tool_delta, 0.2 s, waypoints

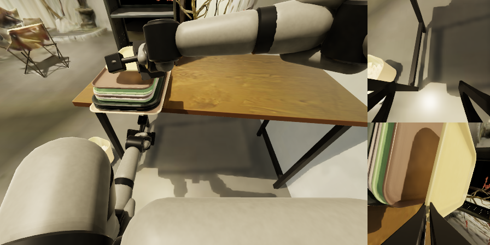R -124 228 476, -34 64 69, -23 -77 60, 4. L -220 629 521, -14 67 73, 98 19 1, 89. Base. Camera 375, 0 71 70, 100 -1 0

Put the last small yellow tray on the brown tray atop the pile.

R522497513501501500496 B500500500
